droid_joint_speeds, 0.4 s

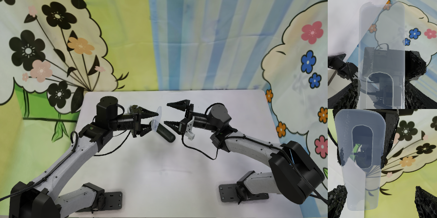R joints 32 80 34 49 -42 -55, 268 -9 261, 28 96 4, 50 -18 85, 80. L joints -25 70 48 -6 52 -101, 247 45 255, 15 -95 -29, 57 -15 81, 51. Camera -91 15 898, 52 -1 -86, -6 -100 -3

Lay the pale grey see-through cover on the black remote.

[-0.46, -0.20, 0.00, -0.24, -0.34, 0.08, 0.15, -0.06, 0.06, 0.12, -0.28, -0.19, 0.16, 0.57]
